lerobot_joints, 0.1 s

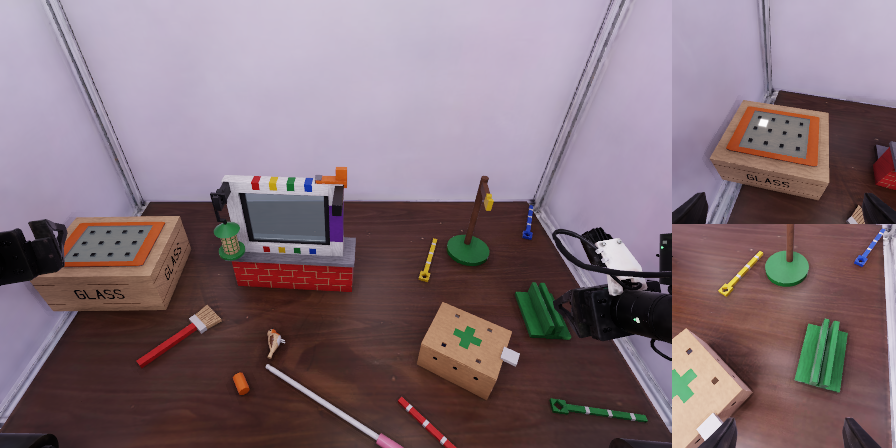R joints -4 38 40 -45 -11 -13, 231 -388 186, 72 13 -68, 21 -98 3, 66. L joints -1 33 50 -38 -11 -6, 238 430 311, 92 18 -35, 20 -98 3, 94. Camera -158 -20 663, 77 2 -64, 2 -100 -1
{"right_j1.pos": -3.9, "right_j2.pos": 38.4, "right_j3.pos": 39.5, "right_j4.pos": -45.0, "right_j5.pos": -10.7, "right_j6.pos": -12.9, "right_grip.pos": 70, "left_j1.pos": -0.6, "left_j2.pos": 33.1, "left_j3.pos": 50.2, "left_j4.pos": -38.3, "left_j5.pos": -10.9, "left_j6.pos": -6.1, "left_grip.pos": 100}

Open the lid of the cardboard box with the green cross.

{"right_j1.pos": -5.8, "right_j2.pos": 40.8, "right_j3.pos": 42.6, "right_j4.pos": -50.3, "right_j5.pos": -17.7, "right_j6.pos": -25.0, "right_grip.pos": 64, "left_j1.pos": -0.6, "left_j2.pos": 33.1, "left_j3.pos": 50.2, "left_j4.pos": -38.3, "left_j5.pos": -10.9, "left_j6.pos": -6.1, "left_grip.pos": 100}
